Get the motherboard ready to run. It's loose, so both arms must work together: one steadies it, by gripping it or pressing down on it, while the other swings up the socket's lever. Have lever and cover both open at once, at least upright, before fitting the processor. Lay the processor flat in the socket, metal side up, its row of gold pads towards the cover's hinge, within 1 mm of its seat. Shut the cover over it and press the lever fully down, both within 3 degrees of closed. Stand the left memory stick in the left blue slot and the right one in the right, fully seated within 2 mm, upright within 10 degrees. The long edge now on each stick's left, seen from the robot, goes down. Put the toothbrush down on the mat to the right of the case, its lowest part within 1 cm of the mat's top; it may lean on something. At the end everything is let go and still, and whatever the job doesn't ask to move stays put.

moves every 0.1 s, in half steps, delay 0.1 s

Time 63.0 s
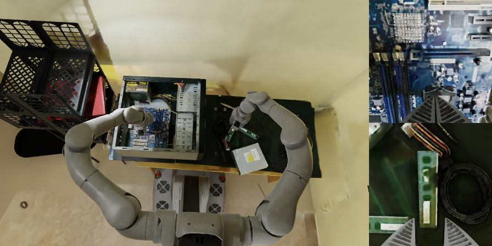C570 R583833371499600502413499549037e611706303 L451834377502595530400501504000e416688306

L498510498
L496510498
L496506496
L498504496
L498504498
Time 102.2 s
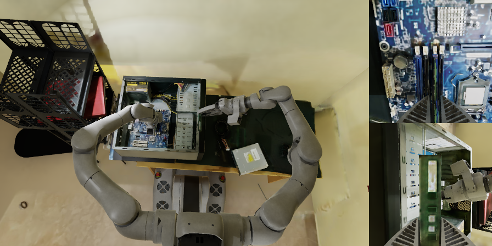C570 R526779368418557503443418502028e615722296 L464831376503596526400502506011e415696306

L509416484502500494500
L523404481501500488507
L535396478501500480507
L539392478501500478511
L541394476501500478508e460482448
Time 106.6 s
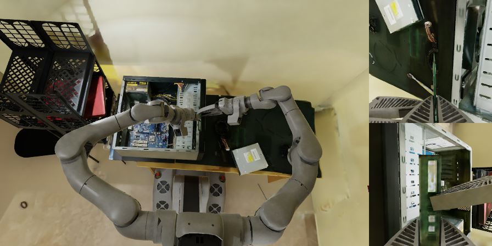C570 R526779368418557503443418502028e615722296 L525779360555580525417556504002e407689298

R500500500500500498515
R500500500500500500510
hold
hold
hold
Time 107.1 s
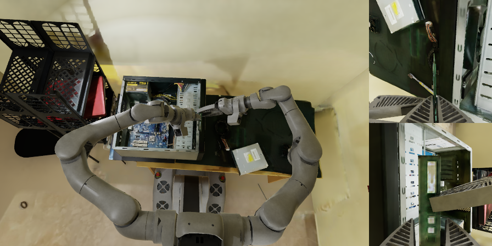C570 R525779368418557503443418502042e616722296 L525778360555580525417556504002e406689297

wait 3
R518488499 L458490502502500506500
R536476498 L416478504505498512500
R560458497 L396480511507498514500
R574444499 L395490515507498516500
R578436500 L393512523507498516500
R581422510 L397528527507498516500
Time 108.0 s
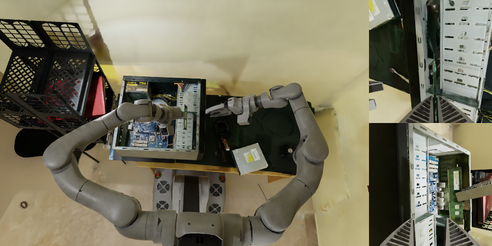C570 R538774365418557501443418504042e619715295 L504777362546584529411546505002e400686289

R545434516506500502500 L395540529505498516500e483518473
R507456516506500500500 L397544527505498516500e485522477
R496488502 L403568517501498516500
R498496500 L415566518503498516500
Re502476498 L437578519503498516500
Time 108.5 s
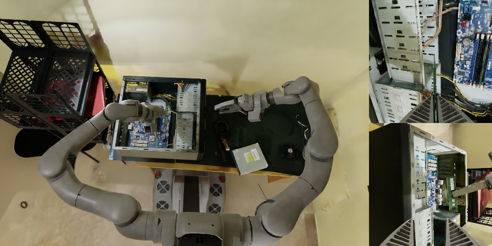C570 R546765367418557503443418503042e622702296 L479787370532588535406532506002e396689284

Re502472500 L455592516503498514500
R492482508 L473604517505498514500
R496494502 L483612517505498516500
L494602508502500510500
R502502496 L498592504500500506500e517554523
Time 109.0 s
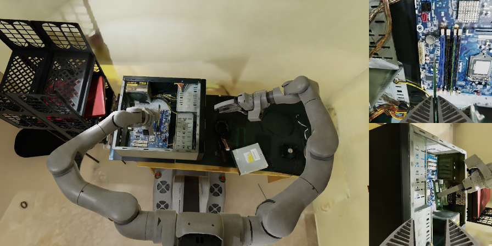C570 R546765367418558503443418502042e622699296 L469811376519589540402518507002e399697288

Re502472498 L500578500e515550515
Re500470500 L501578486
R494488508 L502546492
L500522496
R504504498 L500510500
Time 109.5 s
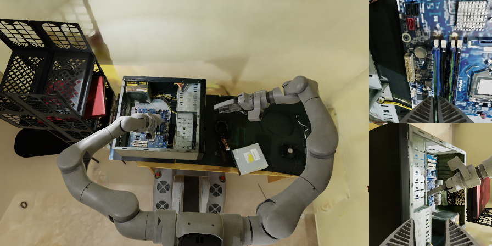C570 R546765367418557503443418502042e622696296 L469826377517590540402516507002e402705291

R502504498 L500510498
Re498474500 L498510498
Re498470502 L498510498
R496490506 L498506498
L500504498
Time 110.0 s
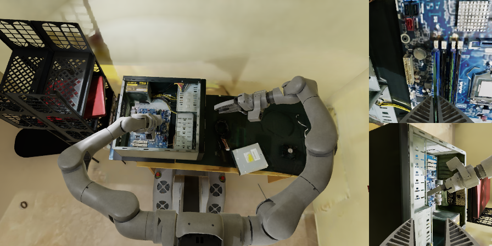C570 R546765367418557503443418502042e621693296 L469827377517590540402516507002e402706292

R504502498 L498504500
R504504498 L498504500
hold
hold
hold
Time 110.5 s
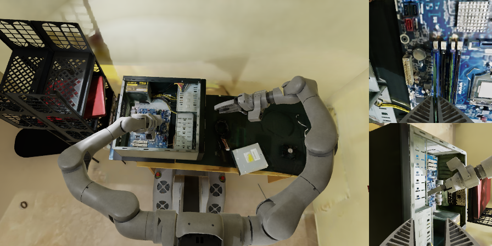C570 R546765367418558503443418503042e621693296 L469827377517590540402516506002e402706292

hold
hold
L500502500
L500504500
L502504500
L502504500
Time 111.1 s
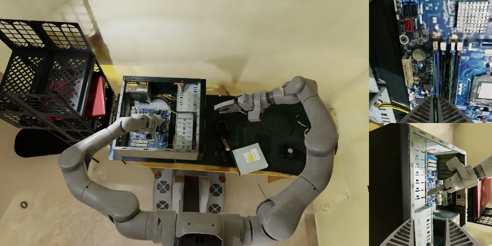C570 R546765367418557503443418503042e621692296 L469828377517590540402516506002e402706292

L500504500
L500504500
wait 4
L498502500
L498504500
L498504500
L496504498
L496502498
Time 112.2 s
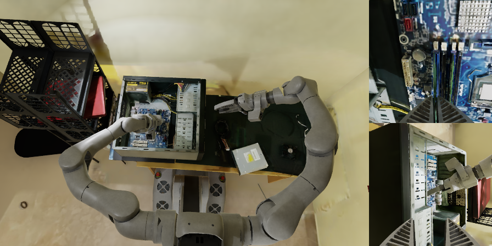C570 R546765367418557503443418503042e621692296 L469829377518590540402516506002e403707292

L496504498
L496502500
L496502500498500502500
L496502500
L498500500
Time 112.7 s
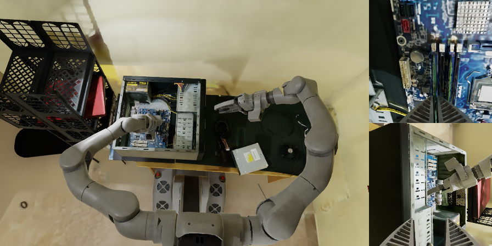C570 R546765367418557503443418503042e621692296 L468830377517590540401516506002e403707293

L500500502498500504500
L502500502498500510500
L504500502499500512500
L508498502499500512500
L510500502495500512500
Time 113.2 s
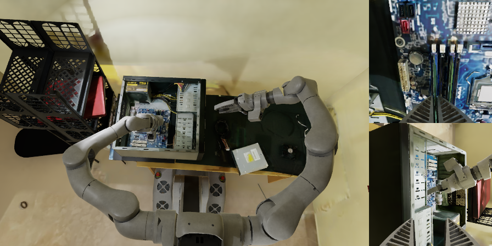C570 R546765367418557503443418503042e621692296 L468831377510592539401508506002e405708296

L512502503493502512500
L510500504496502508500
L508498502
L506496500
L506496500
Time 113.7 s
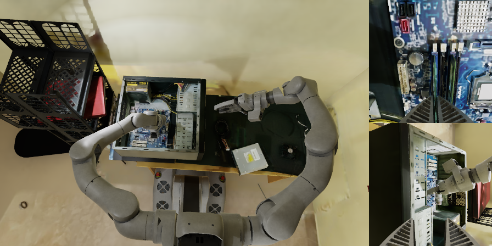C570 R546765367418557503443418503042e621692296 L469831377503593536400501506002e410708300

L506496500
L504498502
L504498502
hold
hold
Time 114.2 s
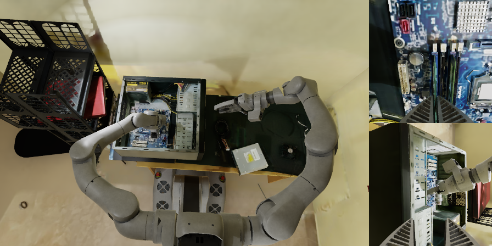C570 R546765367418557503443418503042e621692296 L469831377503593536400501506002e410708300

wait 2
L500502500498500500500
hold
L498504500496500500500
L498506498
L498504498
L498504494
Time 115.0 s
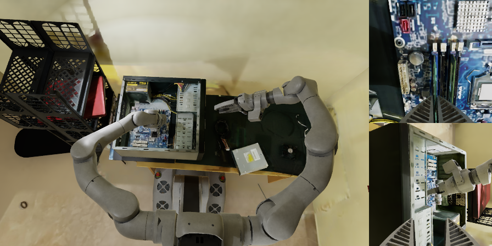C570 R546765367418557503443418503042e621692296 L470831377504594534400502506002e411708301

L498504492
L498504492
L498504492498502500500
L498506494
L498506494
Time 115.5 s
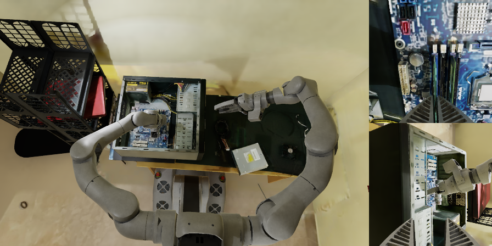C570 R546765367418557503443418503042e621692296 L470831376504594534400502506002e411708301

L498504496498504502500
L498504496
hold
hold
L496502502500498500500
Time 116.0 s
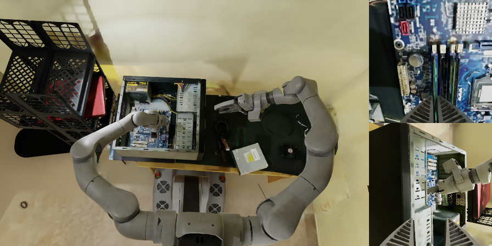C570 R546765367418557503443418503042e621692296 L470832376504594533400502508002e411708301

L496502502
hold
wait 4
L502502500496500500500
hold
L502500502494500500500
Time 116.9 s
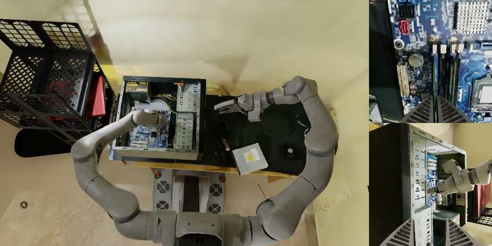C570 R546765367418557503443418503042e621692296 L469833376504595532400502506002e412708302

L502500502492500500500
L502502502494502500500
L502502500494502500500
hold
hold
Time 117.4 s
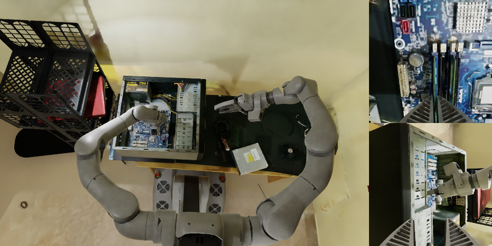C570 R546765367418557503443418503042e621692296 L469833377504596527400502506002e414708304

hold
hold
L500500498500500500514
L500500498500500500509
L502500498500502500505
hold
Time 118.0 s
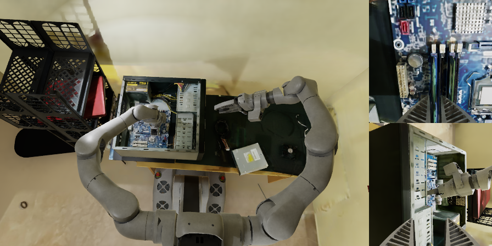C570 R546765367418557503443418503042e621692296 L469833376504596527400502506011e415708304

hold
hold
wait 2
L498480496
L498460490
L495442488
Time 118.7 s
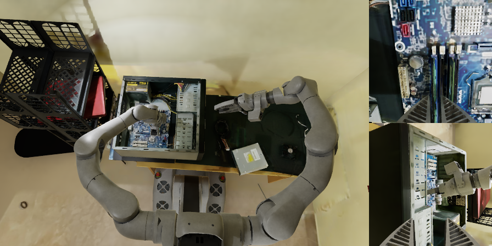C570 R546765367418557503443418503042e621692296 L469831375504596527400502507011e413706303

L491434488
L480426491500498500510
L468420493500498500510
L460416498502500500515
L458418498502500500511
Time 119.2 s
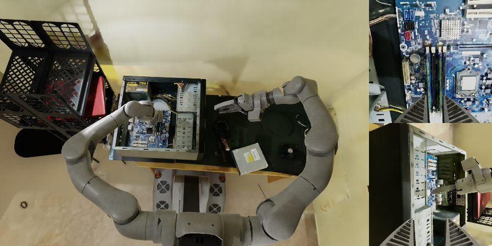C570 R546765367418557503443418503042e621692296 L465814372504596526400502507021e407699298

L474450499500498500506
L492480502
L500496502
hold
hold
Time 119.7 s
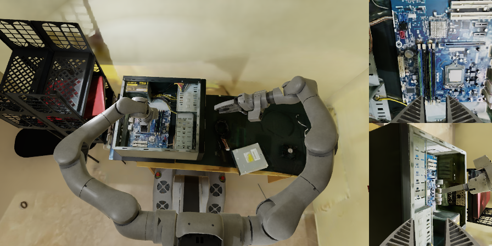C570 R546765367418557503443418503042e621692296 L460806371503596526400502507029e404694295

hold
hold
hold
hold
hold
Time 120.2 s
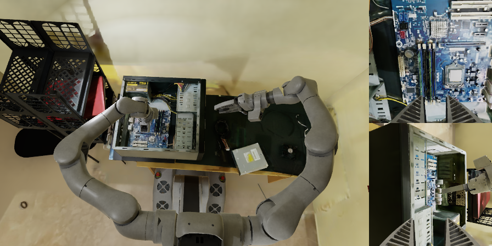C570 R546765367418557503443418503042e621692296 L461806372504596526400502506029e404694295

hold
hold
hold
hold
hold
